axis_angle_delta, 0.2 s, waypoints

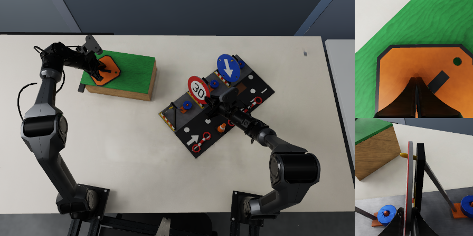R 405 -134 101, 60 68 -41, 64 -72 -25, 5. L 518 293 121, 33 -40 -86, -79 -61 -2, 0. Camera 43 -14 970, 30 0 -95, 4 -100 1

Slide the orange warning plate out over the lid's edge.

right position: 0.0 0.0 0.1; rotation: -0.94 -0.33 -0.06 0.1; gripper: 2.8
left position: -0.2 -0.1 -0.3; rotation: -0.57 0.81 0.14 1.1
